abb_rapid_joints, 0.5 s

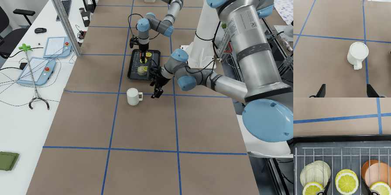R joints 25 -25 65 -88 107 76, 430 109 65, 0 0 -100, -7 -100 0, 68. L joints -32 -66 -128 -125 -88 -73, 366 501 177, 42 4 -91, 8 -100 0, 87. Camera 374 1111 1008, 2 -56 -83, -100 -3 0
T_ROB_R: MoveAbsJ [24.9,-25.1,64.8,-87.8,107.0,76.3], vmax, fine, tool0;
T_ROB_R: g_MoveTo 68.2;
T_ROB_L: MoveAbsJ [-32.5,-65.7,-128.1,-125.5,-87.6,-72.6], vmax, fine, tool0;
T_ROB_L: g_MoveTo 87.4;

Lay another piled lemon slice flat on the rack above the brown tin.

T_ROB_R: MoveAbsJ [25.0,-25.2,64.7,-87.7,107.0,76.2], vmax, fine, tool0;
T_ROB_R: g_MoveTo 67.5;
T_ROB_L: g_MoveTo 87.6;
